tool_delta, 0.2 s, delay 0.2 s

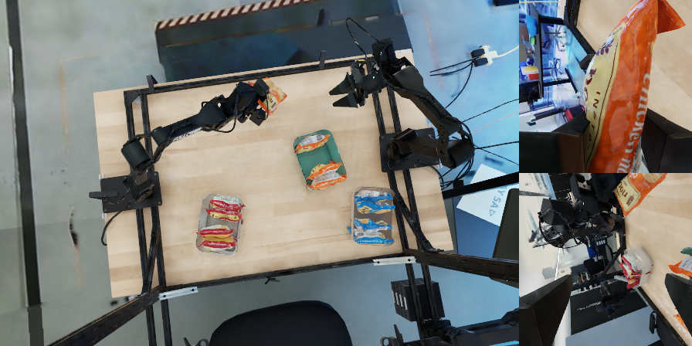R 233 1176 406, -91 25 -32, 30 95 -10, 79. L 17 1290 456, 62 62 49, -47 79 -40, 28. Camera 1448, 0 99 15, 100 0 0

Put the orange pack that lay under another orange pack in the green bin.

R500500500500500500501 L538468518524510496472
